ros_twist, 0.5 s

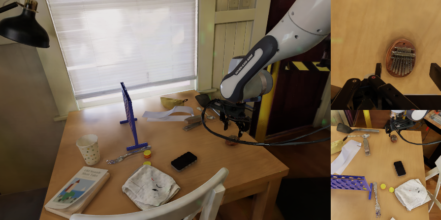R 519 -281 55, 1 -1 -100, 91 -42 1, 73. Camera 418 521 595, 43 -77 -47, -89 -45 -7

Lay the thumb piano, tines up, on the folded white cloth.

twist: {linear: {x: 0.000, y: -0.001, z: 0.000}, angular: {x: 0.00, y: 0.00, z: 0.00}}
gripper: {position: 0.072}
